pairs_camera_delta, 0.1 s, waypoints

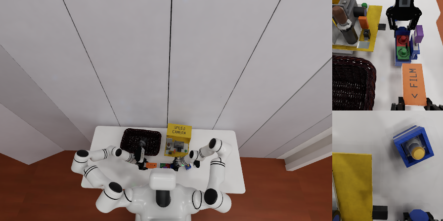R 50 419 1373, -41 45 79, -6 85 -52, 28. L -146 399 1339, 50 47 73, -6 85 -52, 39. Camera 1435, 1 -52 -85

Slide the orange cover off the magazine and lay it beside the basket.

R: position x=+0 y=+11 z=+13 rotation rx=-0.6 ry=-0.1 rz=-0.2 grip=-28 | L: position x=-28 y=+53 z=+29 rotation rx=-0.4 ry=-0.6 rz=-0.1 grip=-39
